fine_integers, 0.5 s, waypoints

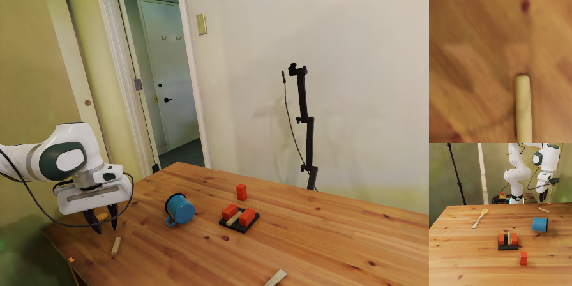R 348 132 88, 0 -1 -100, 76 -66 1, 38. Camera 90 -547 506, 75 60 -29, 59 -80 -13
34849,13235,8799,28515,13005,21,3819

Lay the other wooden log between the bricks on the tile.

38611,17415,2255,28501,13154,-97,3976
